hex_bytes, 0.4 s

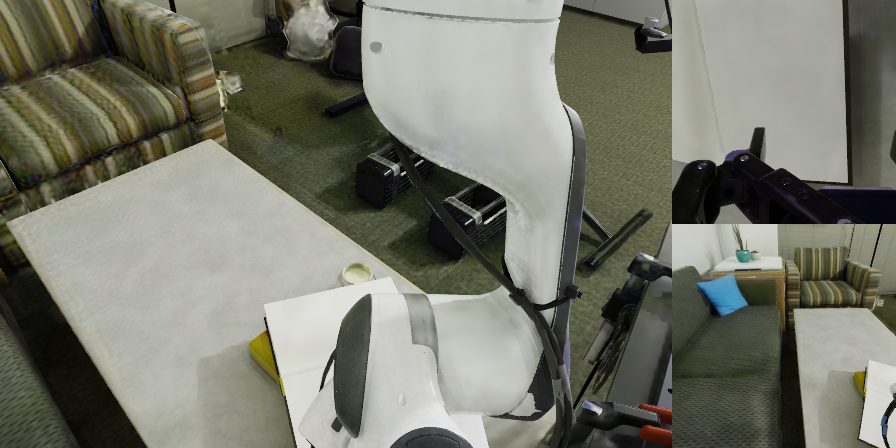R 40 624 292, -5 87 49, 12 49 -86, 89. Camera 756, 0 66 76, 100 0 0

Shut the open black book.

7FE85D8A07FC7FE7FA000
